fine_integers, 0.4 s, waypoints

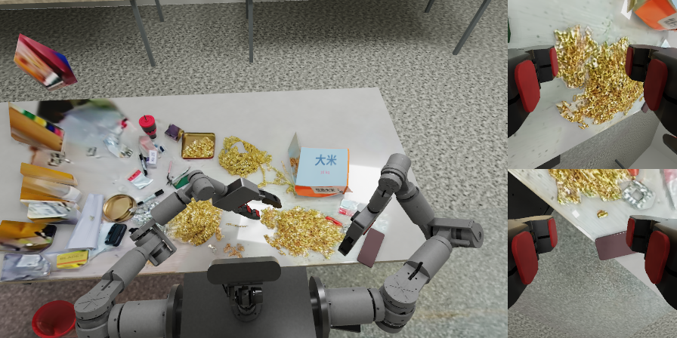R 300 -444 149, -1 -2 -100, 65 -76 1, 106. L 502 -107 67, 7 -62 -78, 7 -78 62, 106. Camera -147 -10 1380, 56 -3 -83, -6 -100 0
29989,-44382,14943,29312,10846,-264,10600,50249,-10667,6694,24705,1159,560,10600

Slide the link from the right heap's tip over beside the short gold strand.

29989,-44382,14943,29322,10862,-252,10600,49165,-12181,6130,24696,1181,573,10600
